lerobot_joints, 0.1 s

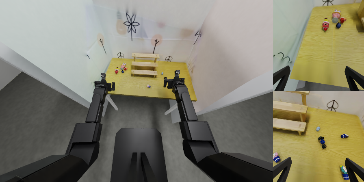R joints -6 8 0 -86 -1 1 33, 615 -261 174, 86 -6 -51, 0 -99 12, 100. L joints 5 -8 0 85 -1 0 -34, 601 275 151, 82 11 -56, 2 -99 -16, 99. Torso joints 0. Base. Camera 220 26 676, 50 0 -86, 0 -100 0
{"right_j1.pos": -6.3, "right_j2.pos": 7.6, "right_j3.pos": -0.3, "right_j4.pos": -86.4, "right_j5.pos": -0.9, "right_j6.pos": 1.0, "right_j7.pos": 33.3, "right_grip.pos": 100, "left_j1.pos": 5.1, "left_j2.pos": -8.1, "left_j3.pos": 0.3, "left_j4.pos": 85.1, "left_j5.pos": -0.8, "left_j6.pos": 0.2, "left_j7.pos": -34.5, "left_grip.pos": 99, "t1.pos": 0.0, "forward.pos": 0.0, "left.pos": 0.0, "turn_left.pos": 0.0}

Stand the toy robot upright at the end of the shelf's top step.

{"right_j1.pos": -6.3, "right_j2.pos": 7.6, "right_j3.pos": -0.3, "right_j4.pos": -86.4, "right_j5.pos": -0.9, "right_j6.pos": 1.0, "right_j7.pos": 33.3, "right_grip.pos": 99, "left_j1.pos": 5.1, "left_j2.pos": -8.1, "left_j3.pos": 0.3, "left_j4.pos": 85.1, "left_j5.pos": -0.8, "left_j6.pos": 0.2, "left_j7.pos": -34.5, "left_grip.pos": 99, "t1.pos": 0.0, "forward.pos": 9.0, "left.pos": 2.0, "turn_left.pos": 0.4}
